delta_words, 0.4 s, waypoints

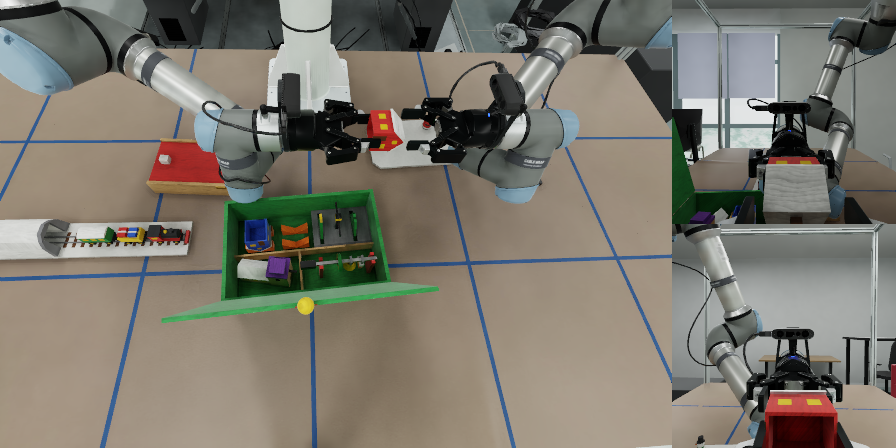R 95 436 398, 100 1 5, 5 0 -100, 57. L 156 434 403, -100 0 -4, -4 0 100, 76. Camera 707, 4 91 42, 100 -5 0

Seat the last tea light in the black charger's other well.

R left 22 up 1 near 9 ccw 1 tipleft 6 close 40 L right 32 down 8 away 7 tipaway 1 tipright 4 close 22
